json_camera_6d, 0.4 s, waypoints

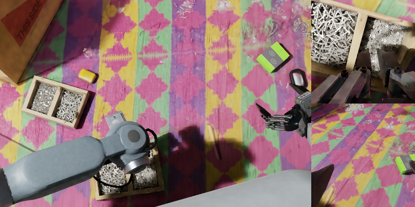R 294 -24 993, -41 -54 73, 86 -49 12, 101. L -60 163 1114, 0 27 96, 90 -42 12, 12. Camera 1183, 0 -26 -96
{"right": {"position": [0.294, -0.024, 0.993], "rotation": [-0.296, -0.682, -0.669, 0.860, -0.494, 0.123], "gripper": 0.101}, "left": {"position": [-0.060, 0.163, 1.114], "rotation": [-0.438, -0.866, 0.243, 0.899, -0.421, 0.119], "gripper": 0.012}}

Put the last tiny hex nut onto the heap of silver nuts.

{"right": {"position": [0.294, -0.024, 0.993], "rotation": [-0.296, -0.682, -0.669, 0.860, -0.494, 0.123], "gripper": 0.101}, "left": {"position": [-0.155, 0.079, 1.148], "rotation": [-0.567, -0.795, 0.216, 0.824, -0.546, 0.153], "gripper": 0.013}}
